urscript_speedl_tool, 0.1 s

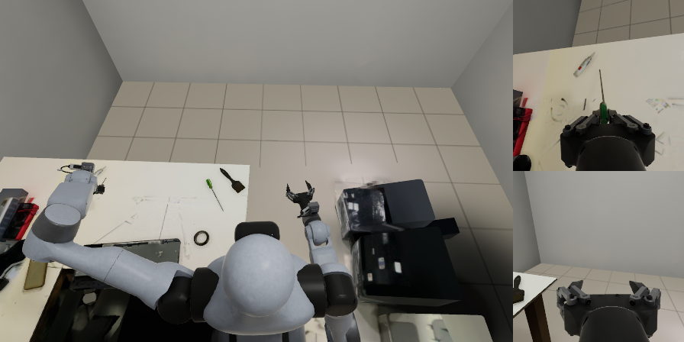R 182 1143 691, -17 23 96, 98 0 18, 90. L -734 1094 621, -33 86 38, 94 32 10, 15. Camera 1266, -1 83 55, 100 1 0

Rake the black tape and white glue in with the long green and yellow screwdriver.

speedl(in_tool([0.000, 0.000, 0.000, 0.00, 0.00, 0.00]), a=5) # right
rq_move(0) # right
speedl(in_tool([0.089, -0.078, 0.092, 0.26, 0.03, -0.20]), a=5) # left
rq_move(255) # left
